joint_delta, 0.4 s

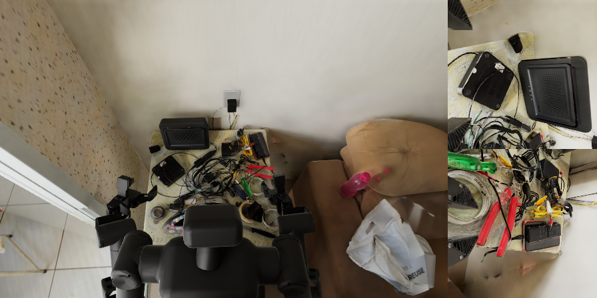R joints 18 -16 -8 -144 -12 73 12, 415 -243 70, 72 20 -67, 26 -97 0, 37. L joints 23 12 28 -155 -5 73 -48, 368 320 157, 78 -24 -58, -28 -96 2, 108. Camera -87 -43 1302, 48 2 -87, 3 -100 0

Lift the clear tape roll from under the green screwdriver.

R502500508518503479495499
